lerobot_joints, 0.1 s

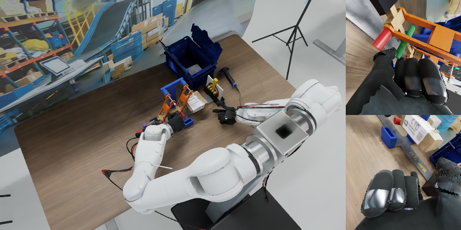R joints -91 -35 37 -118 98 -14 -53, 357 -164 75, 97 24 1, 1 -7 100, 49, tips -27 -111 194, -21 -178 194, -19 -128 102, 4 -122 105, 16 -120 95. L joints 56 -42 -20 -89 125 -8 34, 425 64 70, 57 -19 -80, -4 -98 20, 14, tips -12 120 191, -16 151 193, -21 118 118, -1 114 120, 10 115 110. Camera -109 453 1187, 43 -31 -85, -58 -81 0
{"right_j1.pos": -90.6, "right_j2.pos": -35.2, "right_j3.pos": 36.8, "right_j4.pos": -118.2, "right_j5.pos": 98.3, "right_j6.pos": -14.4, "right_j7.pos": -53.4, "right_grip.pos": 53, "right_thumb_x.pos": -26.9, "right_thumb_y.pos": -110.8, "right_thumb_z.pos": 193.6, "right_index_x.pos": -20.6, "right_index_y.pos": -177.9, "right_index_z.pos": 194.4, "right_middle_x.pos": -18.9, "right_middle_y.pos": -127.6, "right_middle_z.pos": 102.1, "right_ring_x.pos": 4.1, "right_ring_y.pos": -121.5, "right_ring_z.pos": 104.9, "right_little_x.pos": 16.3, "right_little_y.pos": -120.1, "right_little_z.pos": 94.8, "left_j1.pos": 55.9, "left_j2.pos": -41.9, "left_j3.pos": -20.2, "left_j4.pos": -88.6, "left_j5.pos": 124.7, "left_j6.pos": -8.2, "left_j7.pos": 33.6, "left_grip.pos": 15, "left_thumb_x.pos": -12.2, "left_thumb_y.pos": 120.3, "left_thumb_z.pos": 191.5, "left_index_x.pos": -15.8, "left_index_y.pos": 150.8, "left_index_z.pos": 193.4, "left_middle_x.pos": -20.7, "left_middle_y.pos": 118.3, "left_middle_z.pos": 118.5, "left_ring_x.pos": -1.5, "left_ring_y.pos": 113.7, "left_ring_z.pos": 120.0, "left_little_x.pos": 9.8, "left_little_y.pos": 114.9, "left_little_z.pos": 110.1}

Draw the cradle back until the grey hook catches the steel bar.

{"right_j1.pos": -90.6, "right_j2.pos": -35.2, "right_j3.pos": 36.8, "right_j4.pos": -118.2, "right_j5.pos": 98.3, "right_j6.pos": -14.4, "right_j7.pos": -53.4, "right_grip.pos": 55, "right_thumb_x.pos": -26.4, "right_thumb_y.pos": -111.0, "right_thumb_z.pos": 193.5, "right_index_x.pos": -20.2, "right_index_y.pos": -177.4, "right_index_z.pos": 194.3, "right_middle_x.pos": -18.9, "right_middle_y.pos": -127.6, "right_middle_z.pos": 102.1, "right_ring_x.pos": 4.1, "right_ring_y.pos": -121.5, "right_ring_z.pos": 104.8, "right_little_x.pos": 16.3, "right_little_y.pos": -120.1, "right_little_z.pos": 94.8, "left_j1.pos": 55.9, "left_j2.pos": -40.7, "left_j3.pos": -20.6, "left_j4.pos": -89.2, "left_j5.pos": 124.3, "left_j6.pos": -8.1, "left_j7.pos": 34.1, "left_grip.pos": 0, "left_thumb_x.pos": -12.3, "left_thumb_y.pos": 120.4, "left_thumb_z.pos": 191.5, "left_index_x.pos": -15.8, "left_index_y.pos": 150.8, "left_index_z.pos": 193.4, "left_middle_x.pos": -20.7, "left_middle_y.pos": 118.3, "left_middle_z.pos": 118.5, "left_ring_x.pos": -1.4, "left_ring_y.pos": 113.7, "left_ring_z.pos": 120.1, "left_little_x.pos": 9.8, "left_little_y.pos": 114.9, "left_little_z.pos": 110.3}
